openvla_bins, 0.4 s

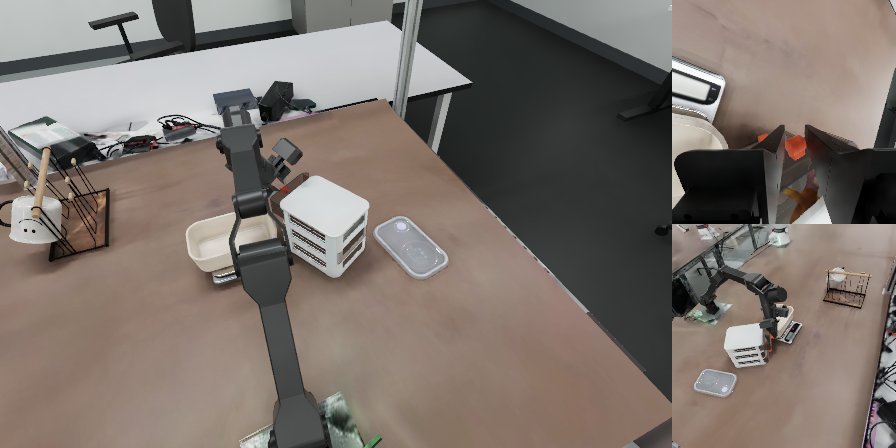R -138 -93 897, 25 21 95, 65 -76 0, 17. Camera 736, 0 -67 -74

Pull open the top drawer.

123 126 131 131 125 129 95
